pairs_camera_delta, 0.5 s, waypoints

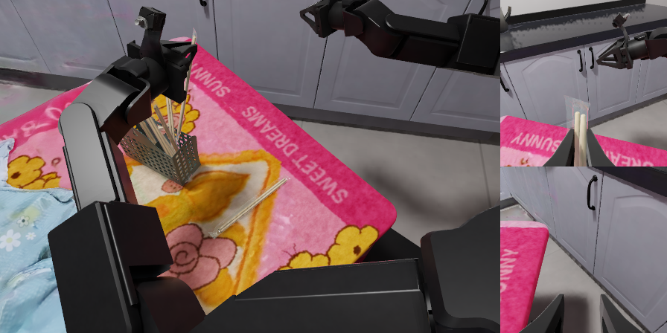R 138 -368 900, -61 -37 71, 76 -53 37, 25. L -100 -195 630, 50 -61 61, 85 47 -23, 8. Camera 739, 0 -57 -82

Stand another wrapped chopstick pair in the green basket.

R: position x=+0 y=-1 z=-1 rotation rx=+0.0 ry=+0.1 rz=-0.1 grip=+1 | L: position x=-48 y=+46 z=+39 rotation rx=+7.5 ry=+4.2 rz=-10.1 grip=-5
